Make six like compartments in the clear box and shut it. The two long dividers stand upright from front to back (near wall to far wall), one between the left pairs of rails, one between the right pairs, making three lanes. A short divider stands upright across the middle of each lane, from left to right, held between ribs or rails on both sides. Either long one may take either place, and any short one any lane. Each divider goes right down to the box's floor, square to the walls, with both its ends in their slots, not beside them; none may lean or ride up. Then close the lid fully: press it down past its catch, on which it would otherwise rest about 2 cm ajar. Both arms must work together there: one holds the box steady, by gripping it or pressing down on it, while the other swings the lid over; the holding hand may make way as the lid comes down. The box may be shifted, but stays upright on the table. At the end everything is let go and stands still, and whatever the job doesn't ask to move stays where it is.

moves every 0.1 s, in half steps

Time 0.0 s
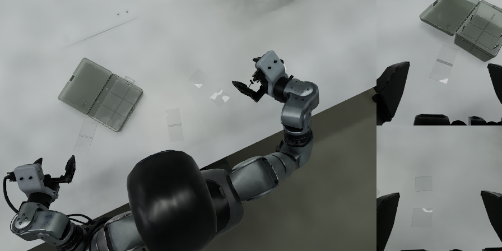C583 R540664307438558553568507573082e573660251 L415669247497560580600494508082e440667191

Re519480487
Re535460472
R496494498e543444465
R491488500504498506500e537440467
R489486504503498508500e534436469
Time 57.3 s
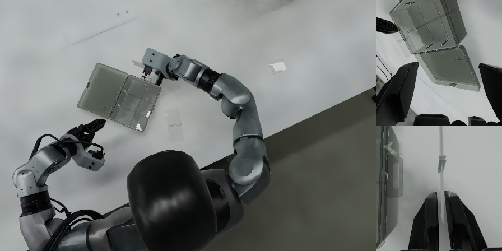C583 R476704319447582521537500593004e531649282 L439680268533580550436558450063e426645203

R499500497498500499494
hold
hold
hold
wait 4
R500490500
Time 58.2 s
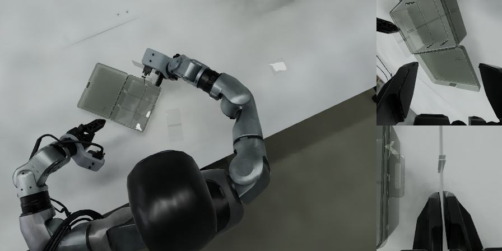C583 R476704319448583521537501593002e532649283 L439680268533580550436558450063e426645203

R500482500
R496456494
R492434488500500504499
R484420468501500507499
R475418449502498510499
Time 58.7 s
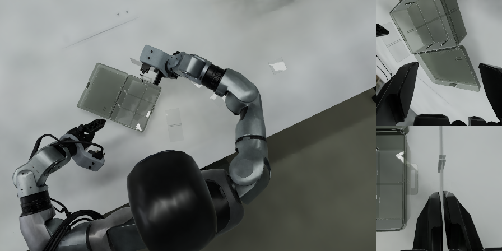C583 R475693316447582521538501593002e534645284 L439680268533580550436558450063e426645203

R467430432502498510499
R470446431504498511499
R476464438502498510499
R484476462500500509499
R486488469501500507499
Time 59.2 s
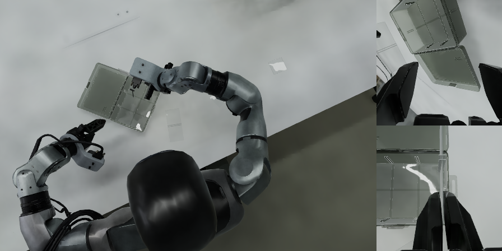C583 R470684304443579522537500593002e536647283 L439680268533580550436558450063e426645203

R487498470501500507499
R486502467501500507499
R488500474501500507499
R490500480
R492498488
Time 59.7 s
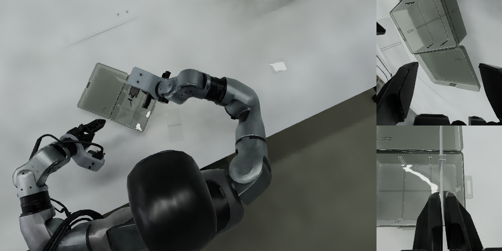C583 R468685298441577523536500593002e535650282 L439680268533580550436558450063e426645203

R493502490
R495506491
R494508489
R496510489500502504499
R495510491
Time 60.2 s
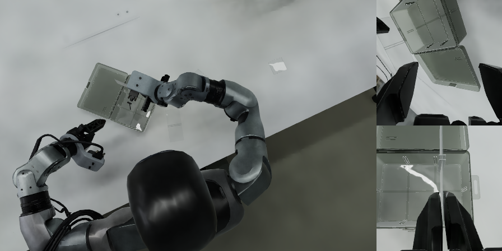C583 R467686296440577523536501593002e535652281 L439680268533580550436558450063e426645203

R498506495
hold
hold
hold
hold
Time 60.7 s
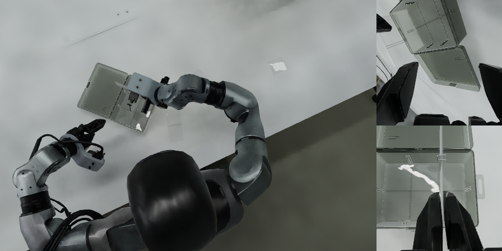C583 R467687295439576522536502593002e535653281 L439680268533580550436558450063e426645203

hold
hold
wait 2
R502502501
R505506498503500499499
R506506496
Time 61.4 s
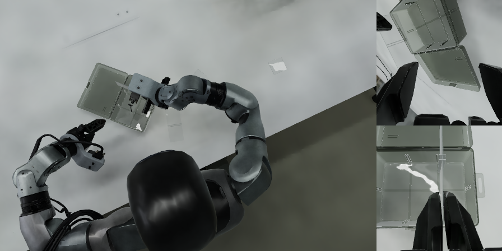C583 R468688295439576523537501593002e536654281 L439680268533580550436558450063e426645203

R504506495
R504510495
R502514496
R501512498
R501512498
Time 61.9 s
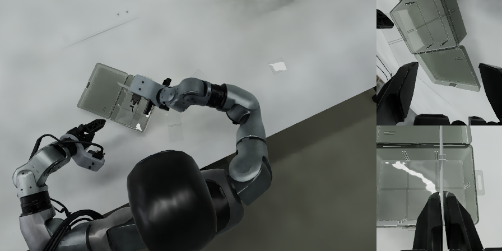C583 R468689296439576525537500593002e537655280 L439680268533580550436558450063e426645203

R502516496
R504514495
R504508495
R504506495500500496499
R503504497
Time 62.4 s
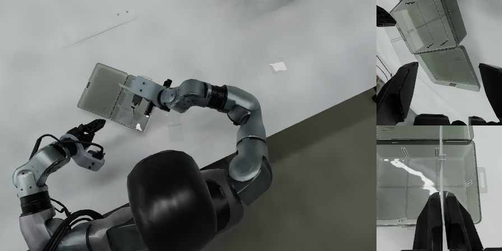C583 R469691295440576525537500593002e537655280 L439680268533580550436558450063e426645203

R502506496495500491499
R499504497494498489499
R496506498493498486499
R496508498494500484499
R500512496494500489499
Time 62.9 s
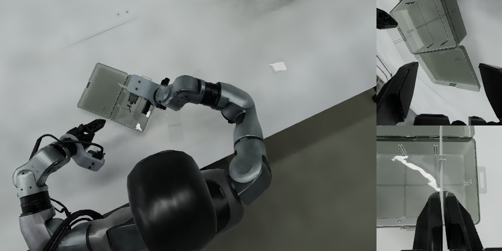C583 R468691296446581523538499593002e533654281 L439680268533580550436558450063e426645203

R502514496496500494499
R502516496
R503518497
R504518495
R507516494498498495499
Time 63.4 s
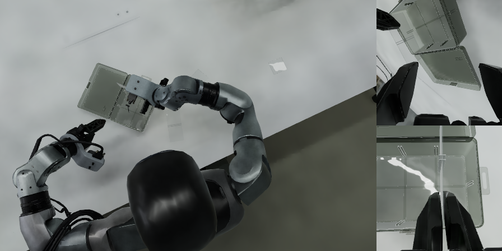C583 R467692296445580523538499592002e533654281 L439680268533580550436558450063e426645203

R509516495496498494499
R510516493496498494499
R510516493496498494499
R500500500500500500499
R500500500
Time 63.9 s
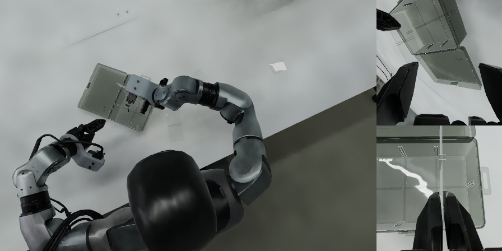C583 R467692296445580523538500592002e533654281 L439680268533580550436558450063e426645203

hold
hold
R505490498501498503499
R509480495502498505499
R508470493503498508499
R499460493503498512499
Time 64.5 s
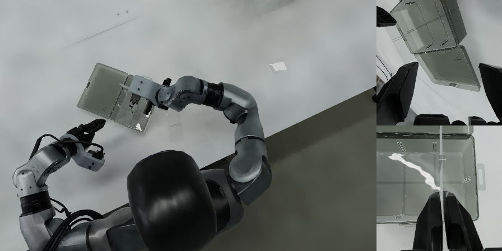C583 R469690296444579524537498593002e535654281 L439680268533580550436558450063e426645203

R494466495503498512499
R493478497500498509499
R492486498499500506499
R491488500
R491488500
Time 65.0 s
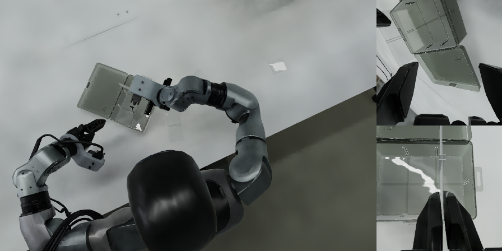C583 R469688295442578524537499593002e536654281 L439680268533580550436558450063e426645203

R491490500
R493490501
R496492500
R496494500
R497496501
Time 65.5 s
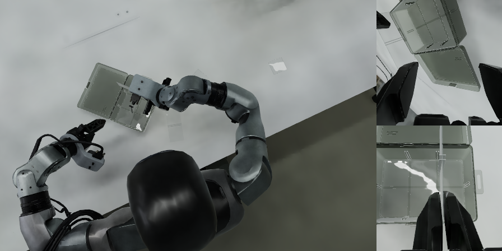C583 R468687295440577524537500593002e536654281 L439680268533580550436558450063e426645203

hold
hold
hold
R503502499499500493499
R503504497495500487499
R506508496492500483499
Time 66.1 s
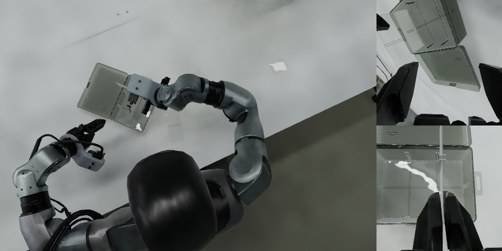C583 R468686295443579523537499593002e534652281 L439680268533580550436558450063e426645203

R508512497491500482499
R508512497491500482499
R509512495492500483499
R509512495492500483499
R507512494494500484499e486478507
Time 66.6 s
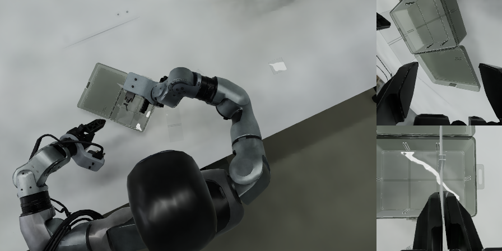C583 R469687295452585519537500593002e530649282 L439680268533580550436558450063e426645203

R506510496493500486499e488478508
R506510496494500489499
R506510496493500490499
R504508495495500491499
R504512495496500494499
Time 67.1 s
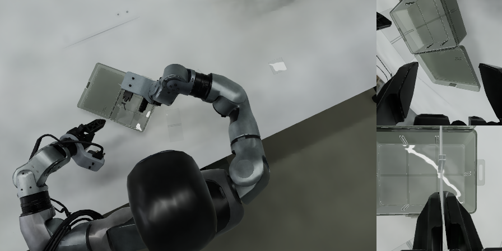C583 R469689295458589517537500593002e527646283 L439680268533580550436558450063e426645203

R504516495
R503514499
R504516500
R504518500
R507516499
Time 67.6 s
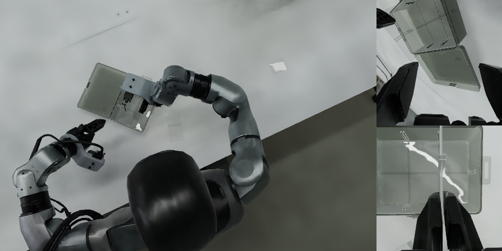C583 R469691294458589516537501593002e527647283 L439680268533580550436558450063e426645203

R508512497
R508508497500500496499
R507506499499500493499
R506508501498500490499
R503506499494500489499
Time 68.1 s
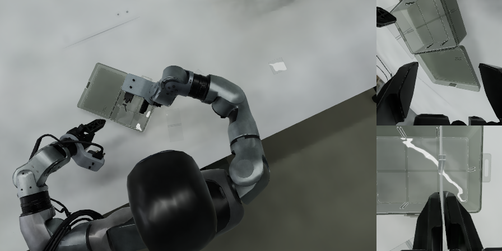C583 R470691294461591516537499593002e526647283 L439680268533580550436558450063e426645203

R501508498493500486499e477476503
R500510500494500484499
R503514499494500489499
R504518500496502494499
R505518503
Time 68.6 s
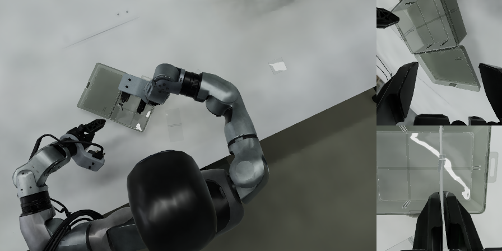C583 R469693294466593512537501593002e522643283 L439680268533580550436558450063e426645203

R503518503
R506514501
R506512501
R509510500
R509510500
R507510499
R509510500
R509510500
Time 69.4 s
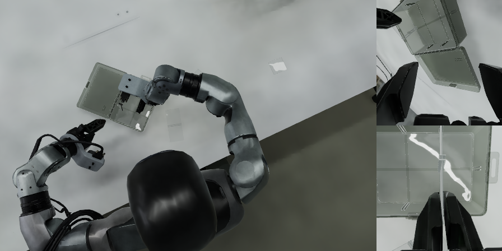C583 R468694294466593513537501593002e523644283 L439680268533580550436558450063e426645203

R500500500500500500499
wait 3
R501498498501500503499
R503496499501500507499
R501496498502500510499
R500494500506500511499
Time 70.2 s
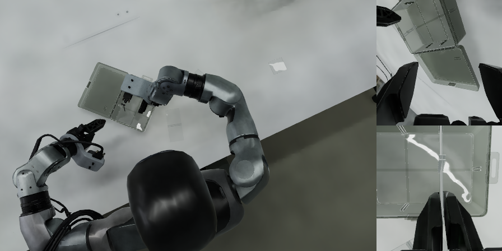C583 R470694294463592514537501593002e525646283 L439680268533580550436558450063e426645203

R496492500505500513499
R496490500506500516499
R495490502506500516499
R493490501506498516499
R492490503507498514499
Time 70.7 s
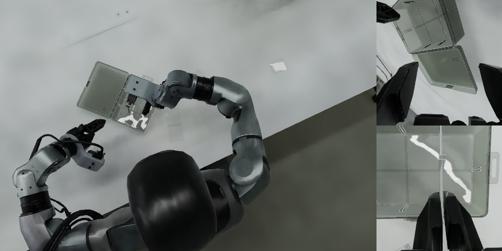C583 R470694294456588517537501593002e530648283 L439680268533580550436558450063e426645203

R492490503506500516499
R494488504506502516499
R494488504506500516499
R491490505506500511499
R491494505504500506499
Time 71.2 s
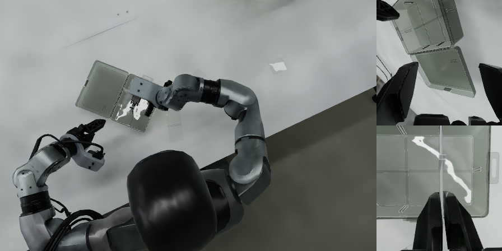C583 R471694294450585519536500593002e534650282 L439680268533580550436558450063e426645203

R491498505
R492500503
R494502504
R494504504
R497504503
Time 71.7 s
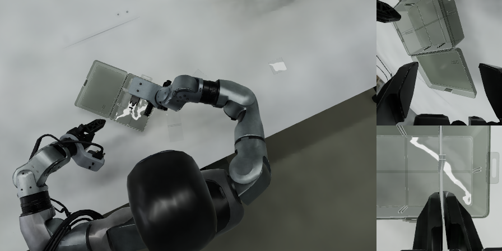C583 R470694294449584520536500593002e534651282 L439680268533580550436558450063e426645203

R497502503
hold
hold
hold
hold
L509502504503498499460
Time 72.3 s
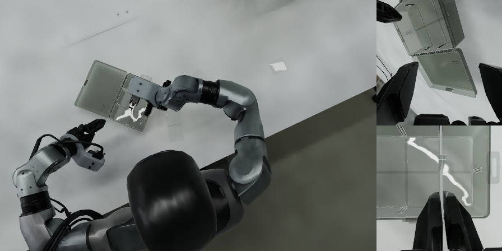C583 R470695294449584520536500593002e534651282 L439681268533580550436558449057e426646203

L520506509505494498460
R497500501499500497499 L546510519513490495460
R497500501498500495499 L564512529519484493470
L548504524517488497483
R498500499 L547502528519486498500
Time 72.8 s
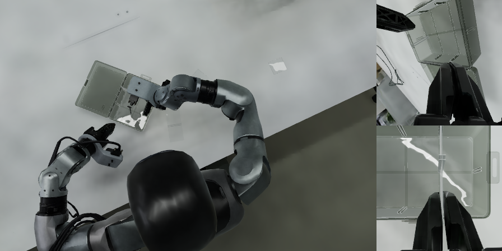C583 R469695295451585519537500593002e532650282 L449684271533574558443565449000e428652200

R497498501498500495499 L555508528520484496500
R497498501 L554510525518486495500
R496498500498500495499 L550512521517488497500
R496498500497500497499 L548518520514488498500
R496496498 L547518517512490497500
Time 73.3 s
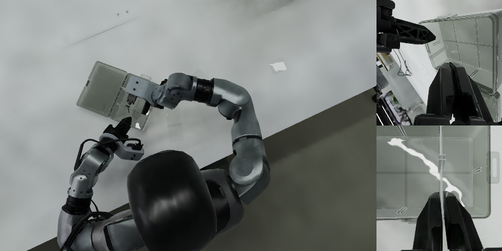C583 R469696295454587519537500593002e530649282 L461686277530564571453574453000e433663200

R496496498497498497499 L538518513509492500500
R497496497 L532520508507494499500
R498498499 L530518507507494499500
L526514505507496499500
L521506503
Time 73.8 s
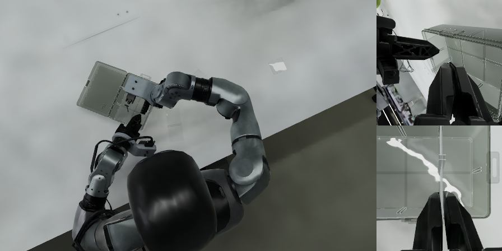C583 R469695295455587518537499593002e529649282 L466690279526560575457577454000e438669200

L517506501
L519504502504500500500
L521506503
L519506502505498498500
L519506502
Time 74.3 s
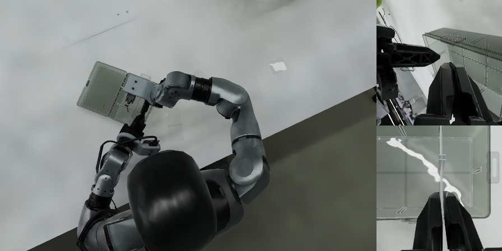C583 R469695295455588518537499593002e529649282 L469691280525558577458578455000e440671200

L515506500
L513504501
L509502500
L509500500
L509498500
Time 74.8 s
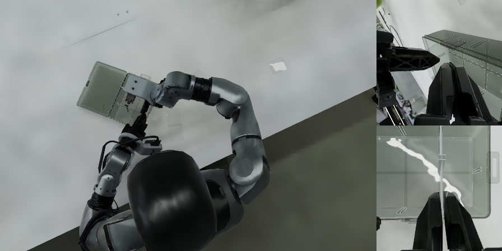C583 R469695295455588518537499593002e529649282 L470692280525558578458579455000e441672200

L509498500
L507498499
L504498500
L504498500
hold
